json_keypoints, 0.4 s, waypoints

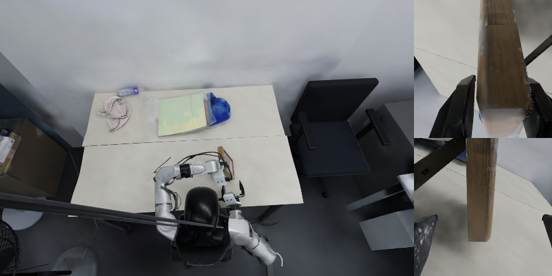R 236 -138 82, 100 7 -3, 7 -90 43, 80. L 306 -89 162, 41 -35 -84, -7 91 -41, 28. Camera -120 -19 1192, 49 1 -87, 2 -100 0
{"right": {"points": [116.2, -146.4, 85.6, 232.1, -93.4, 60.3, 239.5, -183.1, 103.3]}, "left": {"points": [256.9, -47.3, 263.0, 304.3, -67.5, 152.0, 307.7, -110.9, 171.6]}}

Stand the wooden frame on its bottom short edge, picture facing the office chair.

{"right": {"points": [115.1, -147.5, 86.1, 230.9, -94.4, 59.6, 238.5, -184.6, 103.7]}, "left": {"points": [257.3, -54.5, 250.3, 311.8, -87.5, 148.2, 313.1, -105.6, 156.7]}}
